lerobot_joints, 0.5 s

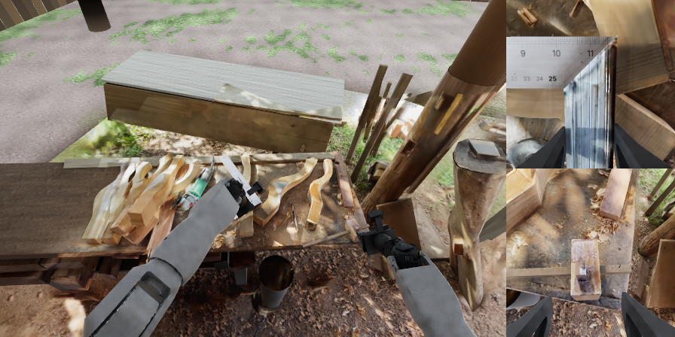R joints 6 -20 2 86 -3 -30 14, 576 -342 115, 73 9 -68, 24 -96 14, 55. L joints 32 15 -41 -56 -18 42 41, 690 94 91, 29 -18 -94, -82 -55 -15, 38. Torso joints -100. Base. Camera 157 58 929, 66 0 -75, 0 -100 0
{"right_j1.pos": 6.4, "right_j2.pos": -20.3, "right_j3.pos": 1.7, "right_j4.pos": 86.2, "right_j5.pos": -2.7, "right_j6.pos": -29.8, "right_j7.pos": 13.8, "right_grip.pos": 61, "left_j1.pos": 31.5, "left_j2.pos": 14.7, "left_j3.pos": -40.6, "left_j4.pos": -55.7, "left_j5.pos": -17.9, "left_j6.pos": 41.7, "left_j7.pos": 41.0, "left_grip.pos": 42, "t1.pos": -100.0, "forward.pos": 0.0, "left.pos": 0.0, "turn_left.pos": 0.0}

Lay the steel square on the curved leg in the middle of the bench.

{"right_j1.pos": 6.3, "right_j2.pos": -21.2, "right_j3.pos": 1.9, "right_j4.pos": 84.6, "right_j5.pos": -2.8, "right_j6.pos": -28.4, "right_j7.pos": 14.7, "right_grip.pos": 61, "left_j1.pos": 31.3, "left_j2.pos": 14.5, "left_j3.pos": -40.9, "left_j4.pos": -55.8, "left_j5.pos": -18.2, "left_j6.pos": 41.5, "left_j7.pos": 41.0, "left_grip.pos": 28, "t1.pos": -100.0, "forward.pos": 0.0, "left.pos": 0.1, "turn_left.pos": 0.0}
